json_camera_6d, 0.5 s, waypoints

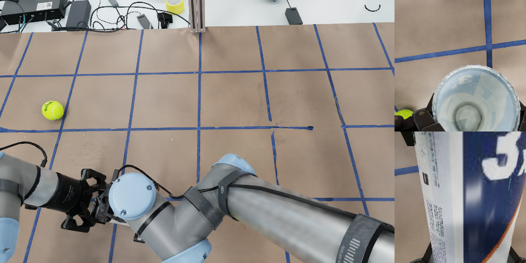R -129 231 699, -7 41 91, 16 -89 42, 74. L -237 197 664, 46 45 77, 16 -89 42, 75. Camera 774, -4 -44 -90
{"right": {"position": [-0.129, 0.231, 0.699], "rotation": [-0.985, -0.174, 0.007, 0.161, -0.893, 0.420], "gripper": 0.074}, "left": {"position": [-0.237, 0.197, 0.664], "rotation": [-0.873, 0.072, 0.483, 0.161, -0.891, 0.424], "gripper": 0.075}}

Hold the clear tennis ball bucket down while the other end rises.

{"right": {"position": [-0.117, 0.232, 0.691], "rotation": [-0.961, -0.195, -0.194, 0.095, -0.896, 0.434], "gripper": 0.034}, "left": {"position": [-0.213, 0.199, 0.634], "rotation": [-0.952, 0.043, 0.302, 0.098, -0.895, 0.435], "gripper": 0.035}}
